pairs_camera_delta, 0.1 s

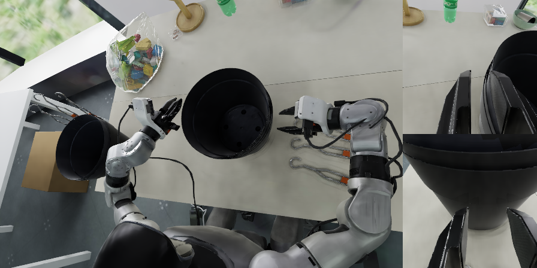R 202 -31 577, -70 0 71, 17 -97 18, 34. L -68 -91 627, 52 -76 39, 75 19 -64, 16. Camera 718, -44 -24 -87

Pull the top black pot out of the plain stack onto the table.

R: position x=+0 y=+0 z=+0 rotation rx=+0.0 ry=-0.1 rz=+0.1 | L: position x=+5 y=-8 z=-5 rotation rx=+0.2 ry=+0.8 rz=+1.4 grip=+1
